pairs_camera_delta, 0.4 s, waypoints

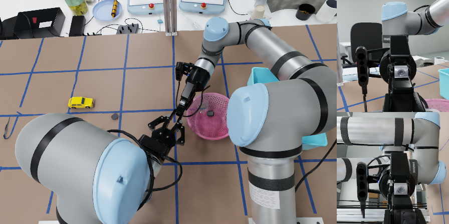R 39 -3 683, -48 81 -35, 5 42 91, 29. L 31 9 677, 48 -80 36, 88 42 -24, 25. Camera 806, -5 -42 -91

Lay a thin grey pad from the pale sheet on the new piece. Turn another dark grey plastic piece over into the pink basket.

R: position x=+0 y=+0 z=+0 rotation rx=+0.0 ry=+0.2 rz=+0.3 grip=-29 | L: grip=+17
